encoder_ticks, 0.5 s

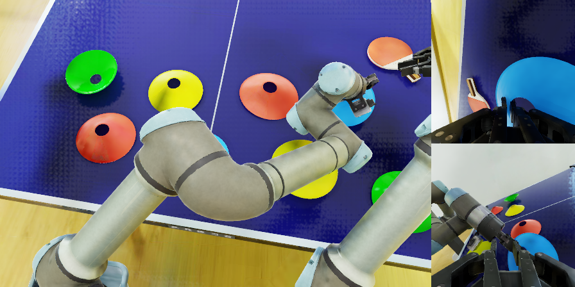R joints 48 -42 47 -31 -48 47, 635 -453 246, -4 94 -33, 89 -12 -44, 31. L joints 35 -37 63 -158 -86 -71, 660 -383 110, 43 -50 -75, -16 78 -61, 8. Camera -3 24 1023, 47 3 -88, 1 -100 -3
2593,1565,2579,1691,1503,2586,31,2442,1632,2765,248,1066,1241,8

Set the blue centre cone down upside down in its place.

2593,1565,2579,1691,1503,2586,30,2423,1676,2706,284,1129,971,0
